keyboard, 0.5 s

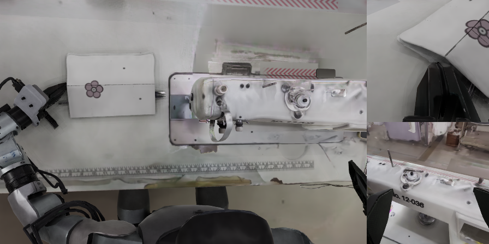R 388 444 -55, -36 28 89, 93 3 37, 82. L -164 739 83, 68 40 62, 67 0 -74, 0. Camera 752, 15 99 0, 99 -15 0

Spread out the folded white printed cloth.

L> d1 w1
